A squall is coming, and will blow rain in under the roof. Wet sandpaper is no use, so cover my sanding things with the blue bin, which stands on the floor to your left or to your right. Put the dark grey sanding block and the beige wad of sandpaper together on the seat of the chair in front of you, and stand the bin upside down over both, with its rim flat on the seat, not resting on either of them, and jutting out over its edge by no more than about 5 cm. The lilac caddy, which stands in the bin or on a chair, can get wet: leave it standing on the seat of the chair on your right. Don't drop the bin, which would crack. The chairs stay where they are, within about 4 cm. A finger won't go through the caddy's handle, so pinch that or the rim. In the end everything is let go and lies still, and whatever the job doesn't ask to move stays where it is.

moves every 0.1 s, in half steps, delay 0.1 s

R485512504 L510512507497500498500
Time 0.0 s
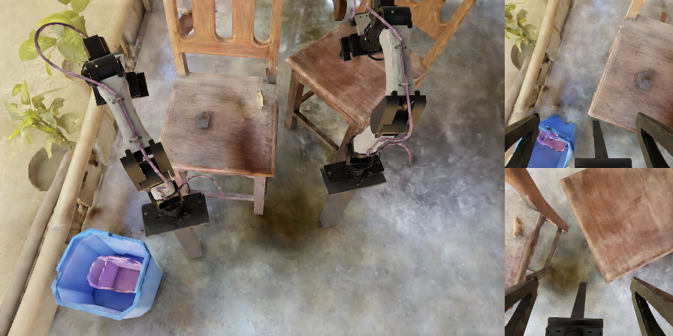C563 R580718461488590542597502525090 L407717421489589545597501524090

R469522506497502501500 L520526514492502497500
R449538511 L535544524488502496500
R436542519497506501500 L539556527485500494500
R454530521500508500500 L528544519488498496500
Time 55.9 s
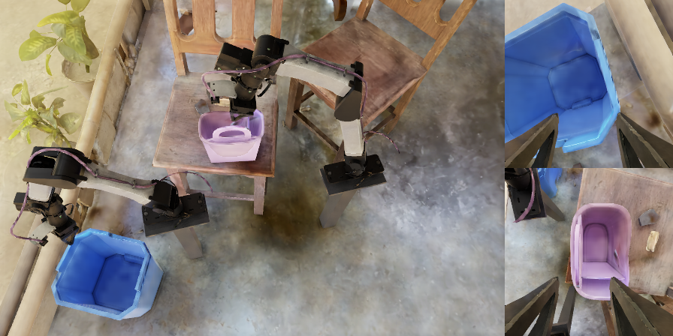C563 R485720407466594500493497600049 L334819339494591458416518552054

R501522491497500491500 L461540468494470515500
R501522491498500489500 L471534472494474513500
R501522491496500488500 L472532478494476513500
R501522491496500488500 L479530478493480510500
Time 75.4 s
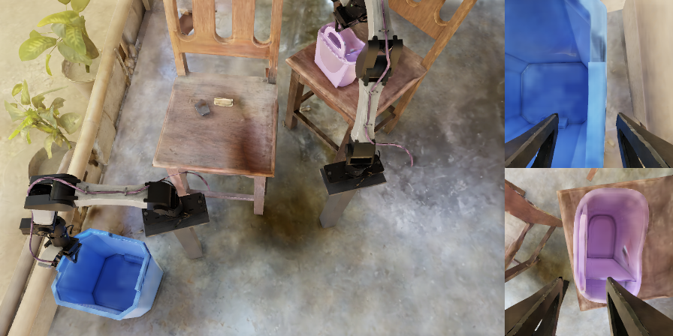C563 R576727500486596524587500550042 L327848328497589454403509524045

L489498488495502504464
L489498488495500504485
L496498488494500501493
L496498488494498501493
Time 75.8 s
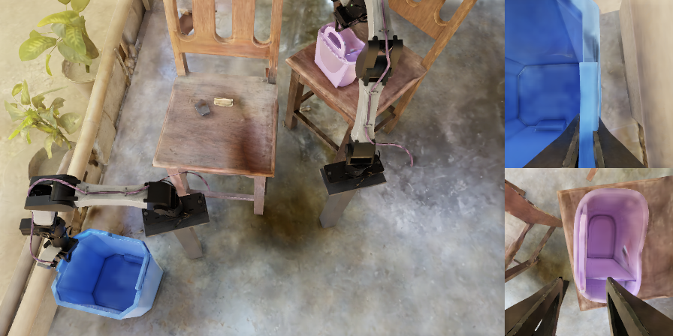C563 R576727500486596524587500550042 L325848328495588453404508526007

L496498488494498501493
L496492488
L499484487493498500493
L500468486493498500493
L500452486493498500493
L501436484493498500493
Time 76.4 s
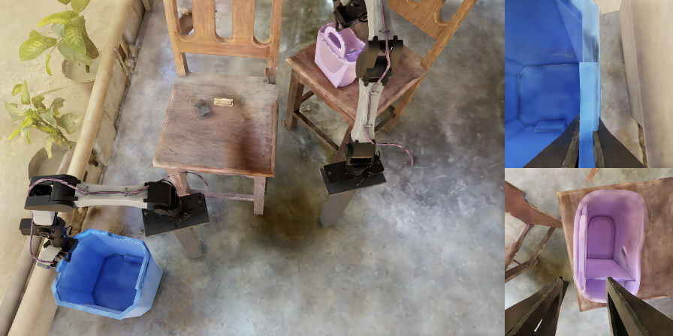C563 R576727500486596525587499550042 L325848328495588453404508526007

L503420485491498499493
L499424487492498497493
L495428489492500497493
L492432490492504494493
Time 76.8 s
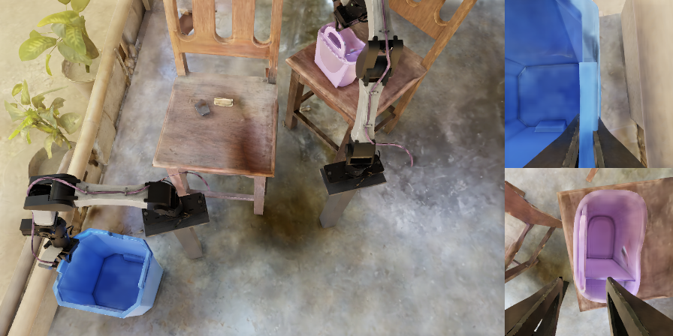C563 R576727500486596525587499550042 L327847327495588453403507523007

L492432490492504494493
L492434490492504494493
L492434490492504494493
L492438490492506494493
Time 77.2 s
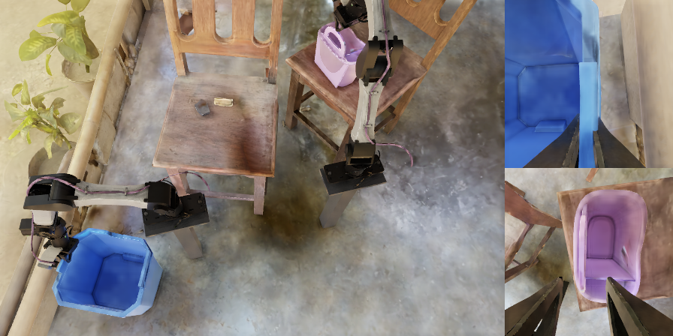C563 R576727500486596525587499550042 L326846327495588453403506522007

L497448491493506493493
L506468492492506490493
L513486492492504490493
L519500494494504488493
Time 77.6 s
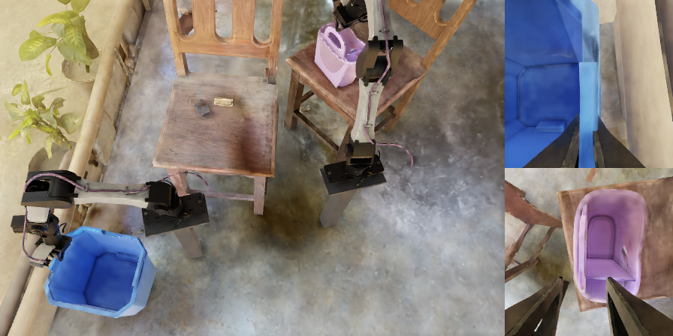C563 R576727500486596525587499550042 L323838327493588453403505523007

L516504494496502492493
L509504497
L501504498
L497504501
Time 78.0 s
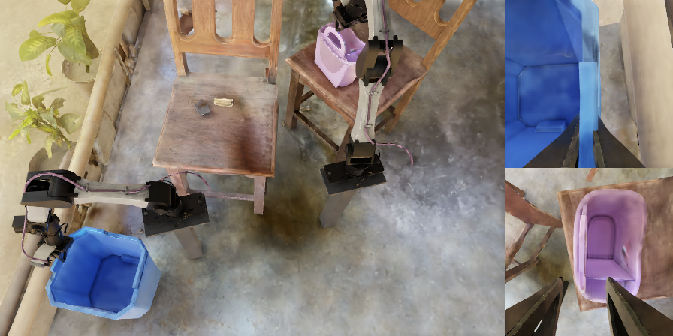C563 R576727500486596525587500550042 L326838326497587451404510524007

L496504499
L496504499
L496504499
L497504501
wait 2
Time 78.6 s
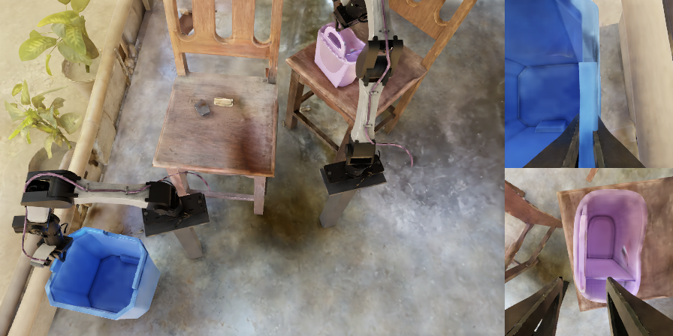C563 R576727500486596525587500550042 L325838326496587451403509524007

L502504501
L504504501
L504504501
L504504501
L503488502499502497493
L504470505
L502444511501506496493
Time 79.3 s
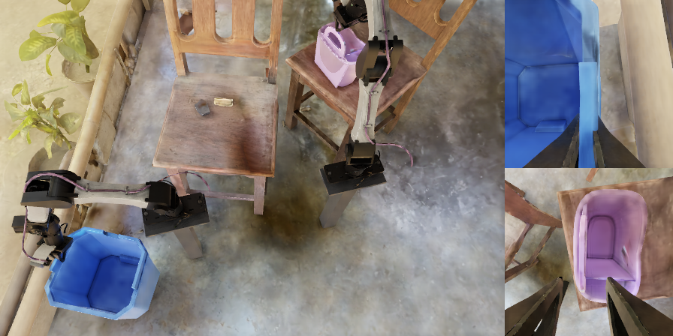C563 R576727500486596525587500550042 L325838326496587451403509524007

L496416517501510496493
L483386527501518496493
L475370539501524496493
L475376546501528496493
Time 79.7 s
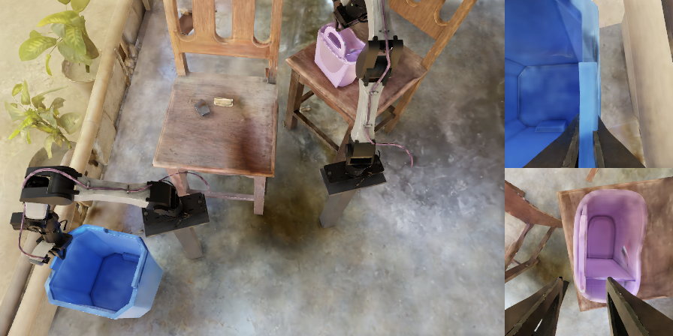C563 R576727500486596525587500550042 L327830328497587451405512527007

L484390547502530494493
L498414542502526490493
L508432535504524488493
L511456522504516488493
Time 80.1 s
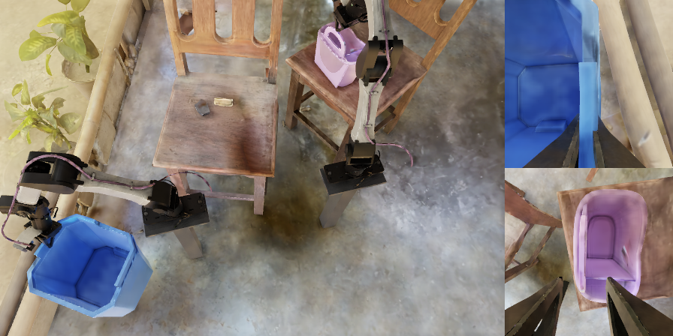C563 R576727500486596525587500550042 L323815334490587451408511538007

L511470515504512491493
L504478512503508495493
L499478512504506498493
L493476510504506501493
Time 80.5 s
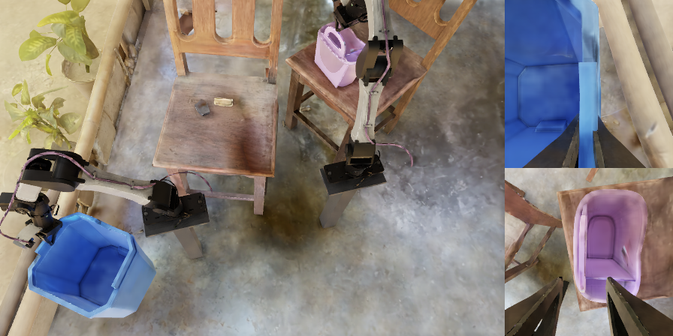C563 R576727500486596525587500550042 L325813335493587451410516542007

L492476512504506501493
L492478512504504501493
L495484511
L497494508
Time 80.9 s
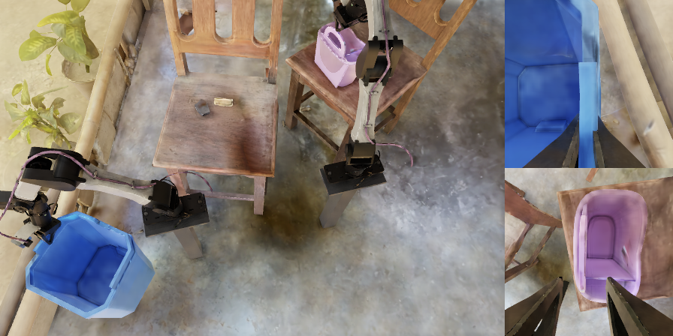C563 R576727500486596525587500550042 L324811335492587452411515543007

L498502506
L498502503
L496500499
L494500498
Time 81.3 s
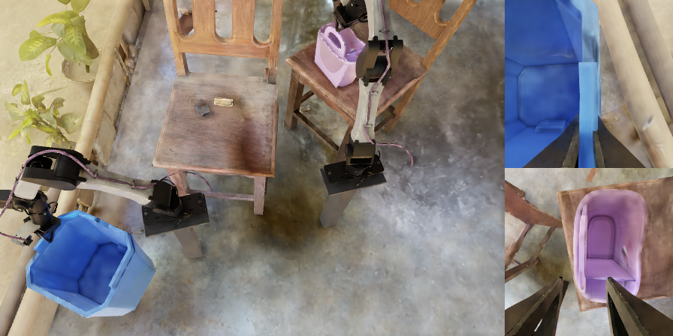C563 R576727500486596525587500550042 L325810336492588453412516544007

L494500498
L494500498
L497502498
hold
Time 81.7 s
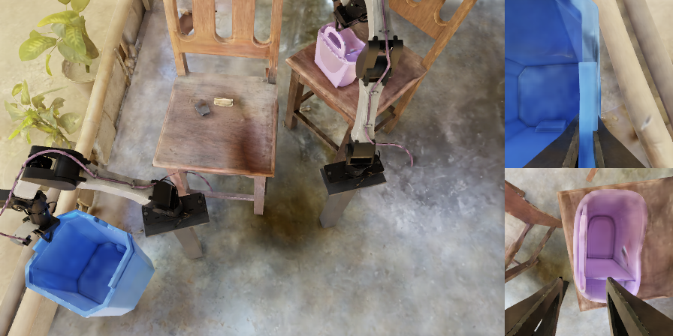C563 R576727500486596525587500550042 L324810337492588453412515544007

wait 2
L500484510500506500493
L498466520498512499493
L499436540501522498493
L501408559501530498493
L506384575502540501493
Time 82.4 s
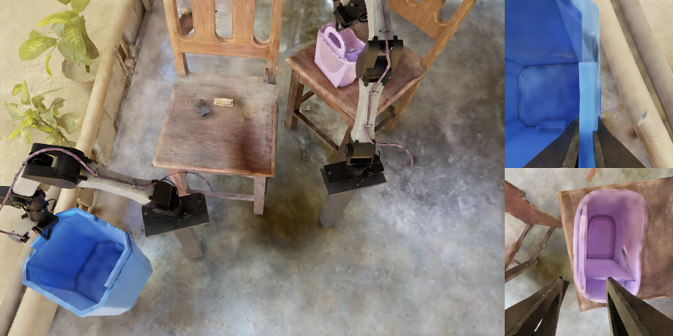C563 R576727500486596525587500550042 L323806339489588454414515548007

L512378584502544501493
L523384586503548502493
L528392585503550502493
L537400584503552502493
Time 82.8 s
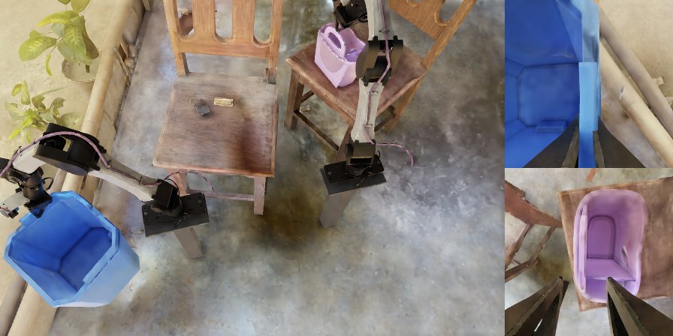C563 R576727500486596525587500550042 L323785353476588459426511566007

L537400584504554505493
L538402582503554509493
L533400582505554513493
L532402580505554518493
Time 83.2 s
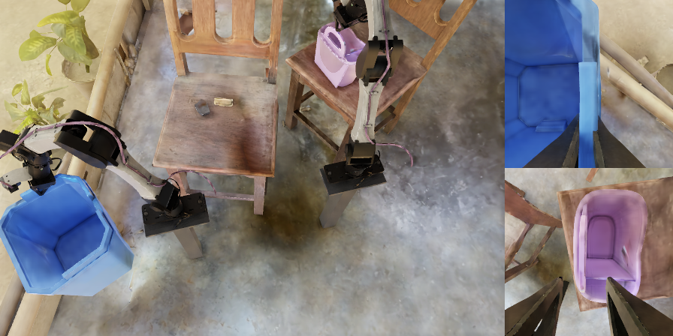C563 R576727500486596525587500550042 L331769366465588469446509584007

L527402580505554521493
L527406580506556523493
L526406581507556525493
L527406580507556525493
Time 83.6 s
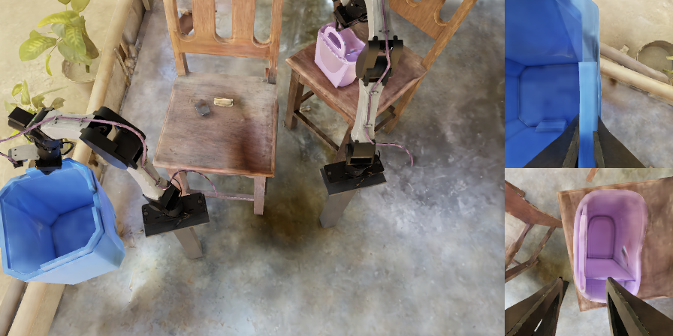C563 R576727500486596525587500550042 L341754377456588481471506595007

L523402582508556527493
L522402584511556530493
L523400586512556532493
L523400586513556534493
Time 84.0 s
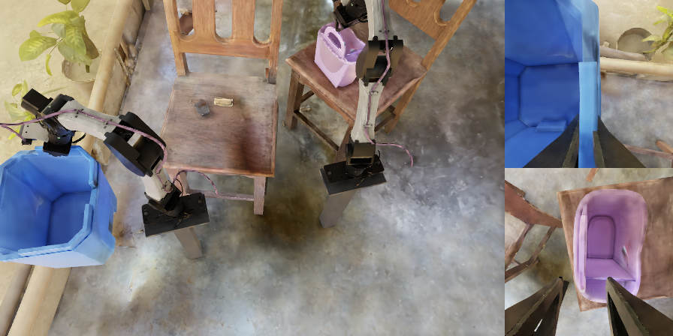C563 R576727500486596525587500550042 L351742386449586495498504600007

L524396588513556534493
L525392590515556535493
L524384592518556537493
L523374596523556540493
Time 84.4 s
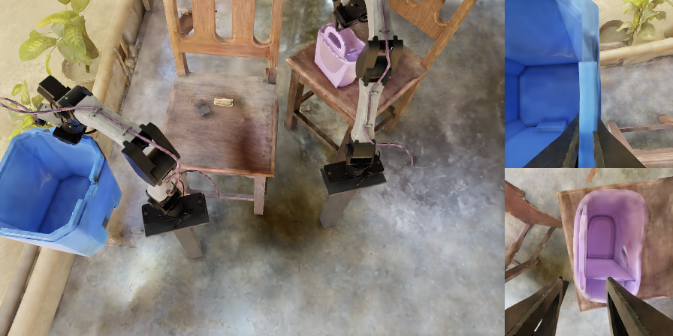C563 R576727500486596525587500550042 L364733394449585509526505597007

L524364599528556544493
L498380587529540542493
L503380587530540541493
L511378590531542539493
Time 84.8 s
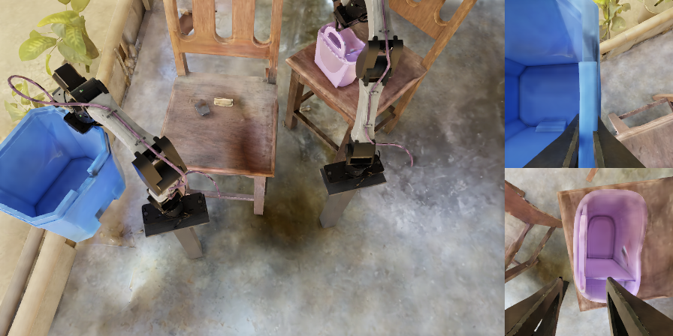C563 R576727500486596525587500550042 L375724401450584522549506587007

L525376590531546539493
L531370592536548540493
L520374590540542537493
L522378588541540536493
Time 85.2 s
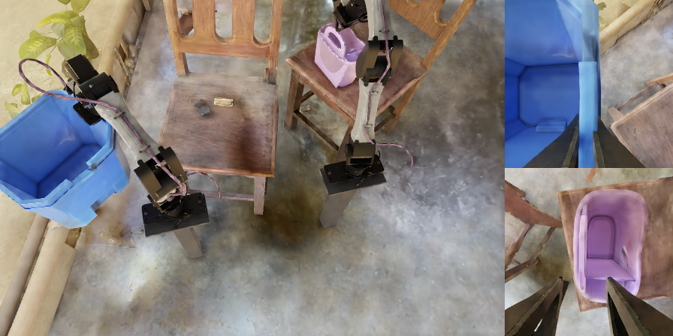C563 R576727500486596525587500550042 L386718405454583532566508574007

L526382589540540533493
L526386589542538531493
L533386589544540528493
L540386589547540528493
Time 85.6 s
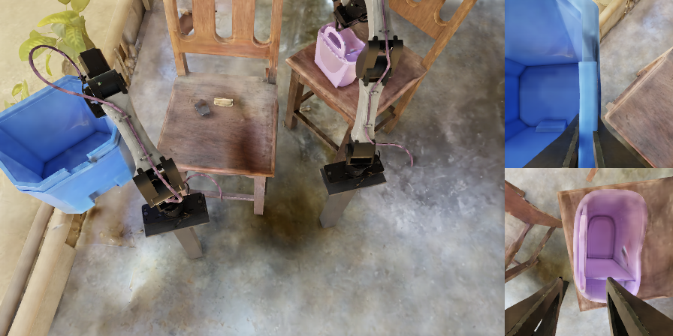C563 R576727500486596525587500550042 L396713408460583540579509560007

L540388589548538526493
L548390589550540523493
L550390589550540520493
L549394590551538518493
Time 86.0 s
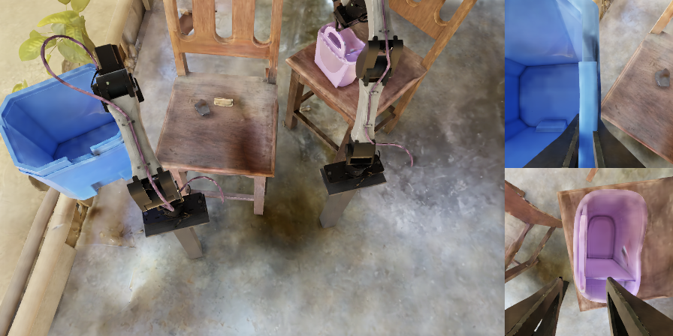C563 R576727500486596525587500550042 L408709410468582547590509544007

L558396589551538514493
L563398588554538510493
L563400588553536508493
L569400587554536503493
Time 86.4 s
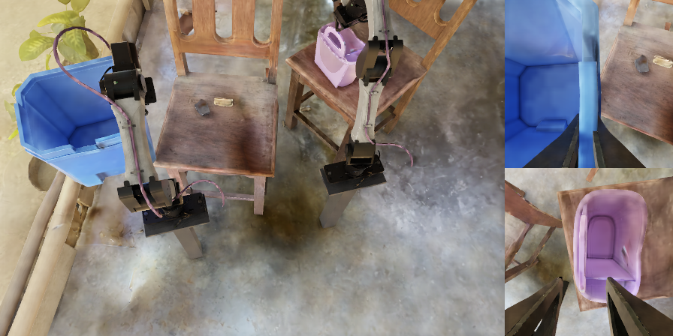C563 R576727500486596525587500550042 L420707411479583552596510525007

L574400586555536502493
L576402584554534499493
L581404583555534494493
L586404579556532490493
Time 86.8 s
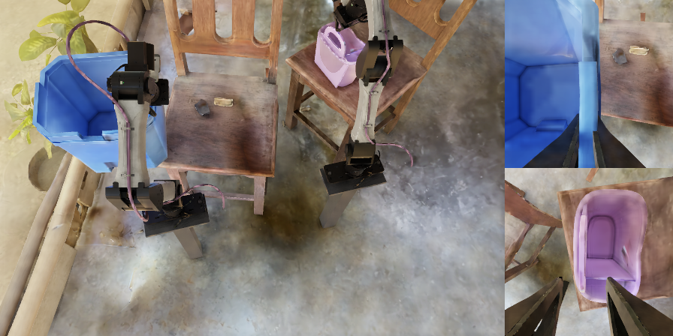C563 R576727500486596525587500550042 L432705411490583555599509504007

L586406579554530486493
L593406577553530483493
L598404573553530480493
L602406574551528479493
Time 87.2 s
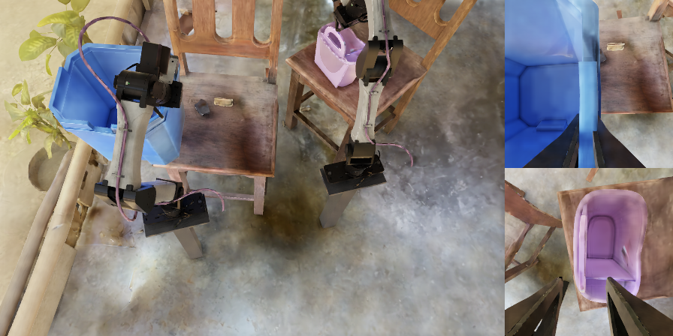C563 R576727500486596525587500550042 L443704410502583556599508485007

L607408570549528478493
L613410569546528476493
L613412569544526475493
L614412564544526472493
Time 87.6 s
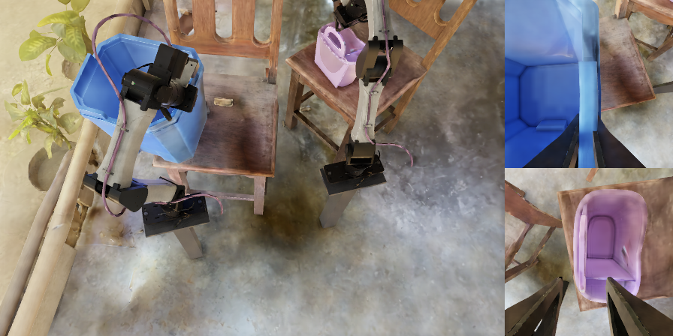C563 R576727500486596525587500550042 L456702407515582555594506465007

L620412559544526472493
L623412554543526469493
L603414562542516468493
L607414560540514467493
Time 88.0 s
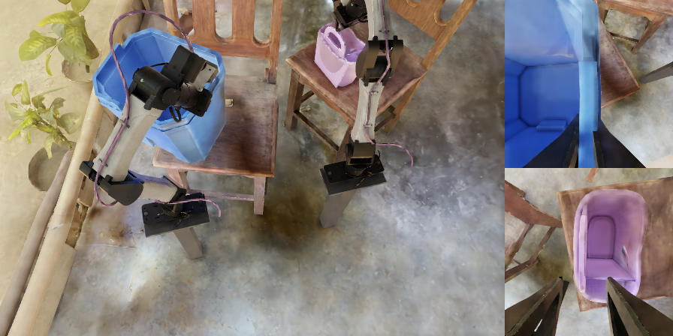C563 R576727500486596525587500550042 L467701403525583551586505448007

L616412554538516466493
L608412555538514466493
L622412548536518462493
L602416554536510459493
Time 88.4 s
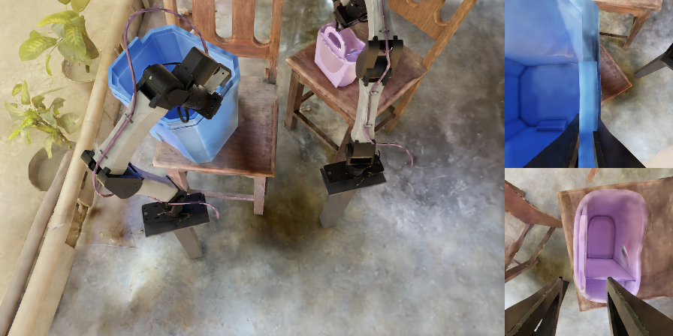C563 R576727500486596525587500550042 L474700401530583548579506440007

L617418542533516462493
L631420532531522463493
L623422537529518462493
L629424531527520461493
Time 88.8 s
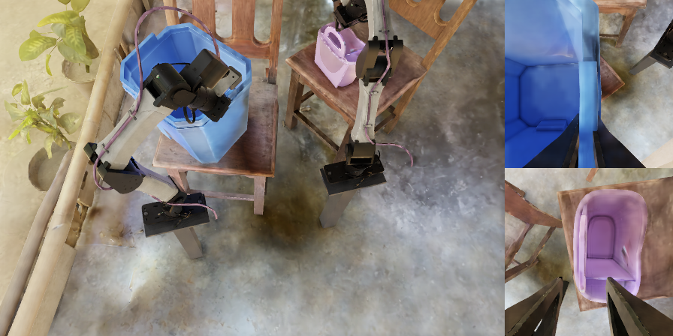C563 R576727500486596525587500550042 L481699398534583544572507431007

L627434517522522464493
L635444501519528469493
L634450500518528471493
L624462503515524471493
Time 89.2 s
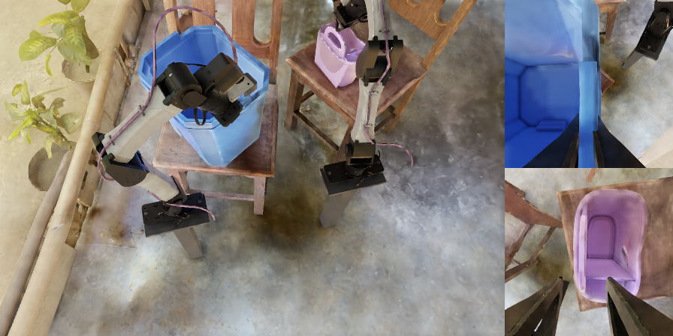C563 R576727500486596525587500550042 L490700393537585538562507422007

L611468504514520473493
L604472504512518472493
L603472506512516472493
L597468514513512468493
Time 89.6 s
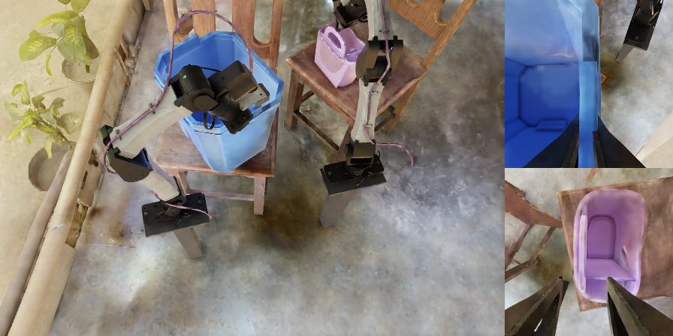C563 R576727500486596525587500550042 L495702388537587532554508416007

L596474520513508468493
L592476522513508468493
L593478523513506468493
L594476522512506465493
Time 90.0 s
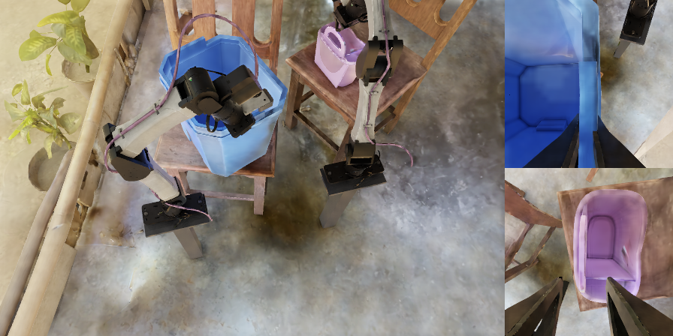C563 R576727500486596525587500550042 L496705386536589530550508414007

L596474523513506463493
L598474524515506461493
L596470523515506461493
L593462523514506459493
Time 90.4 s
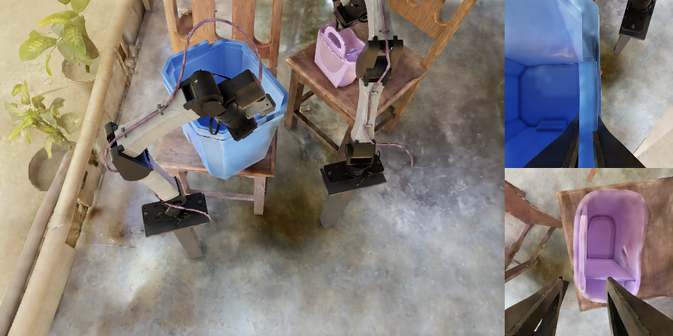C563 R576727500486596525587500550042 L497708386534590528549509413007

L589456526514504459493
L587456526514504459493
L585456525514502459493
L582456525513502460493
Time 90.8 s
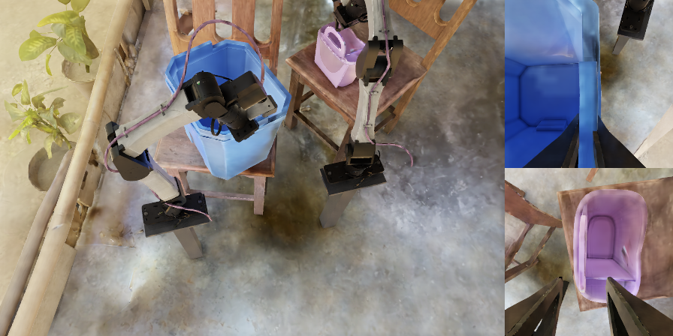C563 R576727500486596525587500550042 L499709385535589528548509413007

L582454525513502460493
L581454524513502460493
L578454525515502461493
L572458523512502465493
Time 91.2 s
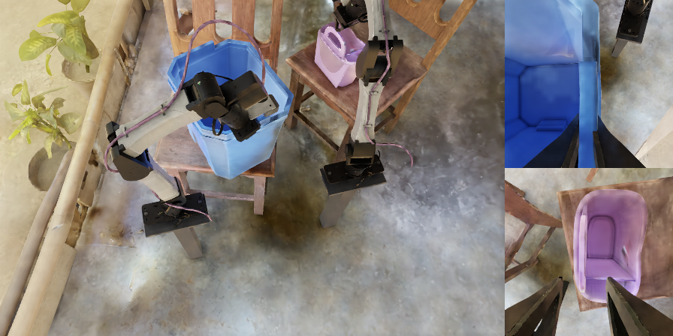C563 R576727500486596525587500550042 L500708386537588528548508412007

L564462523513502468493
L557466520509500472493
L549470517510500475493
L541474514508500479493
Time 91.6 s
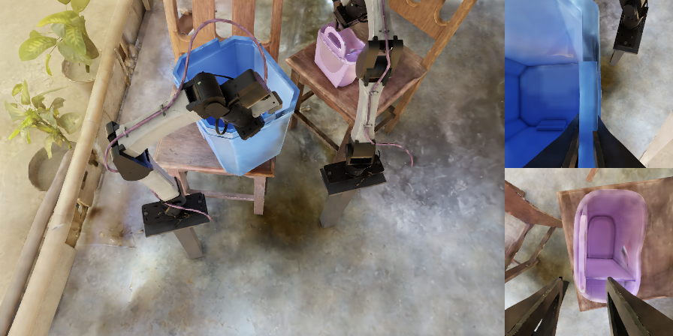C563 R576727500486596525587500550042 L504706387543585530548507412007

L537476513507500483493
L531480512506500485493
L523484509505500489493
L517484507504500491493
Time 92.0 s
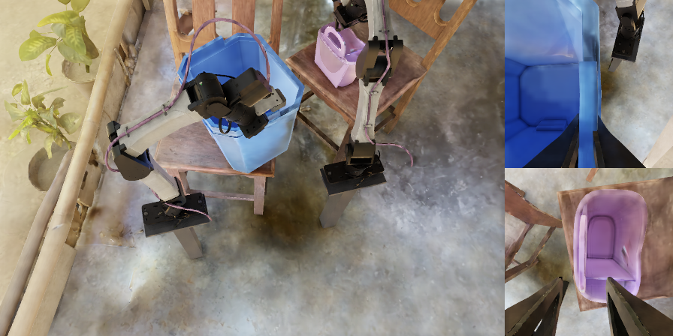C563 R576727500486596525587500550042 L507705388547583531548506412007

L509488504503500492493
L505490503
L502494501
L499496502
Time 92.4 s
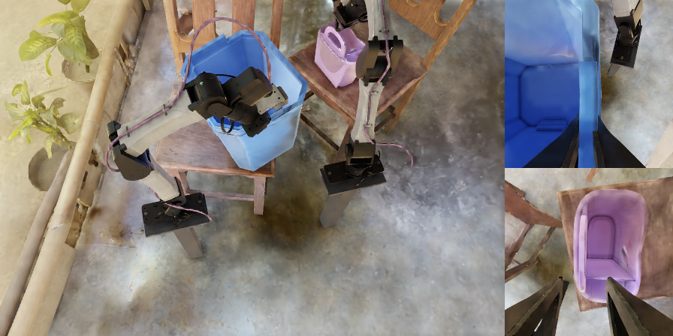C563 R576727500486596525587500550042 L509704388549581532548506412007

L497496501
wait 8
L492506497501500503493
L485516494498500506493
L474524492498500510493
L465530490497500515493
L458534488496500519493
L453536487497498522493
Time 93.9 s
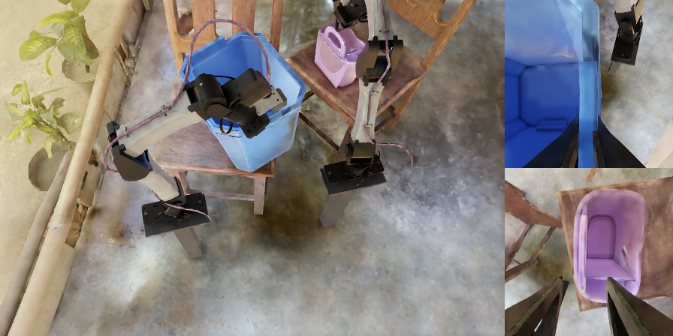C563 R576727500486596525587500550042 L508705388548582532548506412007

L449540486496498524493
L445542484496498527493
L444546486496498527493
L444550486496498527493
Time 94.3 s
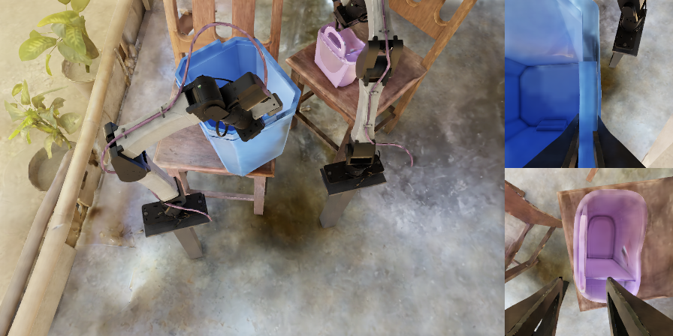C563 R576727500486596525587500550042 L504708386544585530547507412007

L451556490498498523493
L461560493498498520493
L469560496500496517493
L478554500501496513493
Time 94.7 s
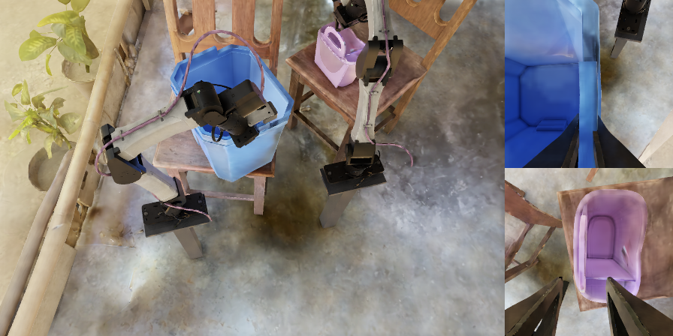C563 R576727500486596525587500550042 L499715385538588528546508411007

L484540501502496508493
L485534504503496507493
L485532504503496507493
L483534503502496508493
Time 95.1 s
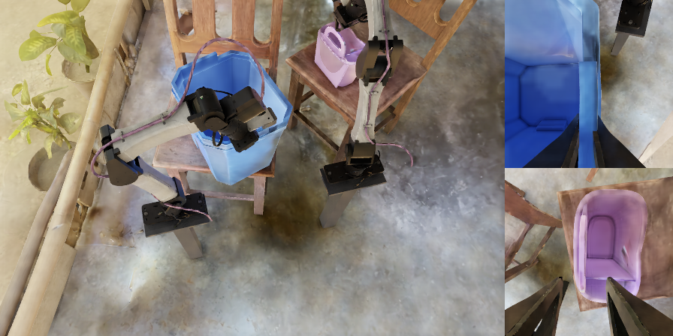C563 R576727500486596525587500550042 L500720384538588528545509411007

L482530502500494510493
L479530502501494513493
L477532501501494513493
L479532502501494513493
